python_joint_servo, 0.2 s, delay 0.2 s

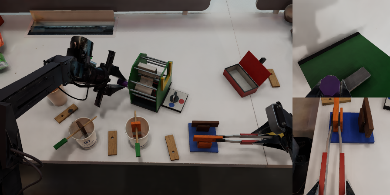R joints -19 113 77 -75 -50 -118, 319 -269 67, 0 79 -61, 100 -1 -1, 26. L joints -9 121 95 -31 31 -78, 499 124 83, 35 -59 -72, 74 -29 60, 18. Camera 8 8 711, 57 5 -82, 4 -100 -4
right.servo_j([-0.327, 1.976, 1.338, -1.302, -0.869, -2.059])
right.gripper.move(0.026)
left.servo_j([-0.159, 2.104, 1.656, -0.534, 0.536, -1.366])
left.gripper.move(0.018)

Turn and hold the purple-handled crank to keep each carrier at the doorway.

right.servo_j([-0.327, 1.989, 1.322, -1.265, -0.868, -2.059])
right.gripper.move(0.013)
left.gripper.move(0.009)
